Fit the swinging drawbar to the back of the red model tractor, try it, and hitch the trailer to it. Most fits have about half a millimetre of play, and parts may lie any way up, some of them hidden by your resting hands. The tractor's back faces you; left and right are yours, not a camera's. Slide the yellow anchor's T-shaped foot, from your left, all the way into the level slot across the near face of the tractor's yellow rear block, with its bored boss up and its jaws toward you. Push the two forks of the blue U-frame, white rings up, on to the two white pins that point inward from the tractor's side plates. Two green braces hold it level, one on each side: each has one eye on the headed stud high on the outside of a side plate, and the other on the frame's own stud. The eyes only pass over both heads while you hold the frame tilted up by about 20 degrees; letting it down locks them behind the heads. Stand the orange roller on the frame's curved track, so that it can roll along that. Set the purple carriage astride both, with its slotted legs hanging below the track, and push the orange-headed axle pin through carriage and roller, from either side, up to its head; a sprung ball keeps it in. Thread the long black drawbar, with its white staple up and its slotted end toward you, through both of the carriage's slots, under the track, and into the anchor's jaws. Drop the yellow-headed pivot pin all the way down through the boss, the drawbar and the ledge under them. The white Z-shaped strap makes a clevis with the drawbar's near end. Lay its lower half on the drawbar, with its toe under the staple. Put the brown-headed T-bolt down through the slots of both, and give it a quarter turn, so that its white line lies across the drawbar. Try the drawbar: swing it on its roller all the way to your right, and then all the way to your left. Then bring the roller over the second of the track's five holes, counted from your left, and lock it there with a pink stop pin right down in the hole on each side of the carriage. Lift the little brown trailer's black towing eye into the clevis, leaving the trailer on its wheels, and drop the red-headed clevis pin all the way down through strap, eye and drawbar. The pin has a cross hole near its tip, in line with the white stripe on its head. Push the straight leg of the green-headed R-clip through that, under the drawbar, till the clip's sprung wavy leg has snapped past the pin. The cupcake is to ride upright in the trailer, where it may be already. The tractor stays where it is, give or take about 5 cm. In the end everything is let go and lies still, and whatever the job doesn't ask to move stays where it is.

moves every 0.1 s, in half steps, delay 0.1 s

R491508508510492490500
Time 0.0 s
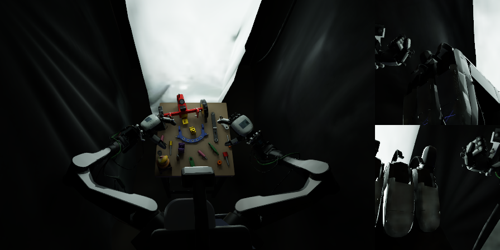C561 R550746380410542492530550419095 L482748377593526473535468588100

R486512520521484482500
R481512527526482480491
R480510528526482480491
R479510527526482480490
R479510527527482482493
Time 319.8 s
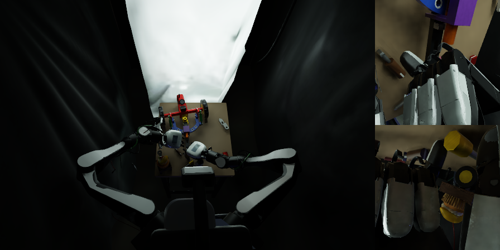C561 R510791354440566455559499420034 L483778379501600500600499505025

R500504500500500500485
R500504500500500500492
R500504500500500500479
R500502500500500500481
R500502500500500500488
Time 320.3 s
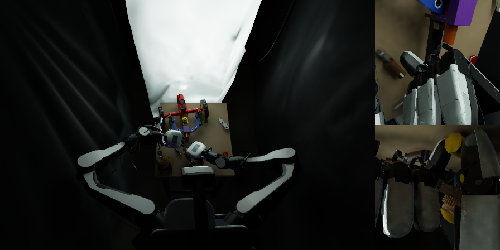C561 R510791354440566456559500419015 L483778379501600500600499505025

R500500500500500500488
R500500500500500500488
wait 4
L490494493493488496500
L480488483486476491500
R500470500 L469484480485470490506
R500440497500498500490 L462484481485468490506
R499446499 L470490490490478496505
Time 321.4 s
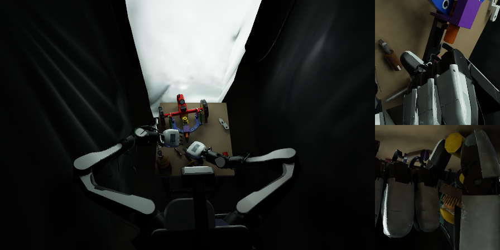C561 R510788353442567454560498420015 L479776376509599490597493523027

R498440513510500504490 L472490491492480497506
R498432521520500503490 L475488488490476496506
R497432523518502504490 L480488486490478493506
R497430523520502506490 L475488488492478494507
R498426524524500504490 L473488487489476494506
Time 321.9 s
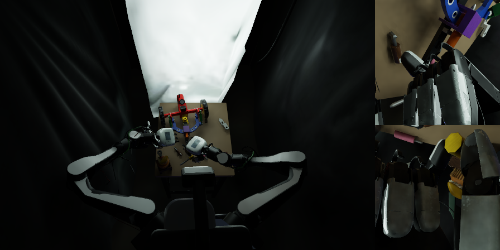C561 R509775357441571462561509421015 L474773374516597484591492540029

R498430524524500504490 L475490488490478496506
R497428523523500506490 L473488487490478496507
R498426524525500506490 L472488486487476493506
R497432523524502504490 L475488488489478494506
R498434530525502500490 L470488487489474494507
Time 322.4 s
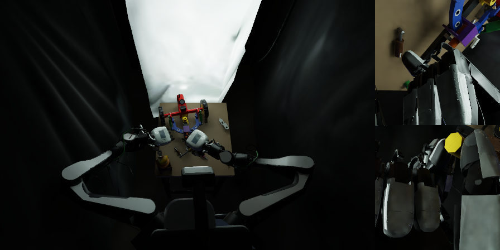C561 R509758363440577479561527426015 L469771370526594477580492560033

R494432534528502500490 L468484484487468493506
R491438542531502497490 L463484480485466493508
R491450545531502492490 L461482483485464493507
R488468548527502485490 L473488490492478497506
R483480548524500482490 L484494496499492501505
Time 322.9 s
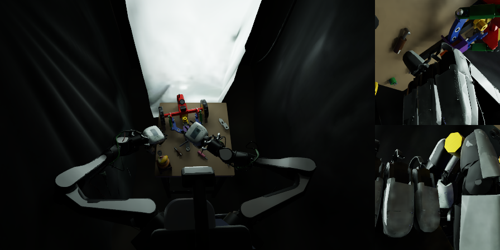C561 R509748373447585499564539433015 L462767367537589475563496577037

R483490551521500479490 L496498499
R483494551521500476490
R480494551521500476490
R480494551520500475490
R480496551519500473490
